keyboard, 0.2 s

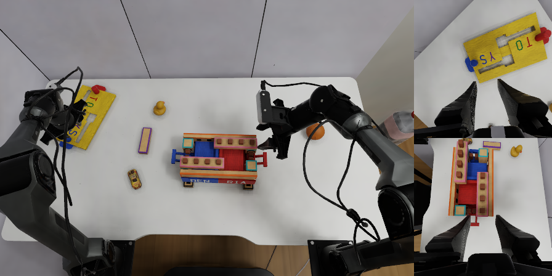R 129 688 300, -51 86 2, 5 0 100, 55. L -462 752 367, -21 97 13, 56 1 83, 44. Camera 854, -3 92 40, 100 4 0

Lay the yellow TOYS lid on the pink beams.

L> a12 f8 s1 q4 x1
